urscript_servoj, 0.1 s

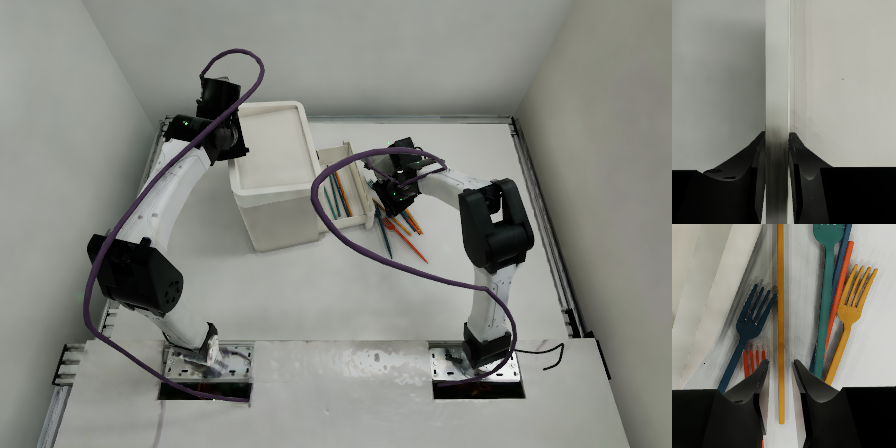R joints 21 114 78 -29 -8 -18, 398 -140 34, 31 26 -92, 65 -76 1, 16. L joints -14 94 96 -50 -20 -20, 415 254 262, 69 18 -70, 25 -97 0, 15. Camera -175 12 950, 50 0 -87, 1 -100 0
servoj([0.3692, 1.9978, 1.3550, -0.5112, -0.1380, -0.3155]) # right
rq_move(211) # right
servoj([-0.2439, 1.6351, 1.6756, -0.8775, -0.3561, -0.3518]) # left
rq_move(212) # left

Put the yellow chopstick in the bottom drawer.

servoj([0.3682, 2.0064, 1.3574, -0.5134, -0.1404, -0.3085]) # right
rq_move(209) # right
servoj([-0.2411, 1.6557, 1.6880, -0.8934, -0.3493, -0.3594]) # left
rq_move(255) # left
